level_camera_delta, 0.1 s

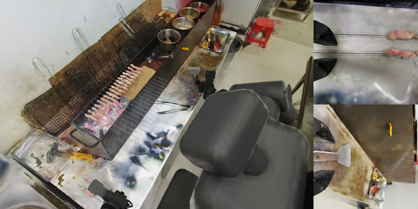R 299 907 839, 0 39 92, 100 0 1, 50. L -194 1004 111, -18 98 10, 50 0 86, 24. Camera 1025, 0 82 57, 100 0 0

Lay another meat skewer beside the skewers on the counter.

R500500500500500500501 L501484501500500500501
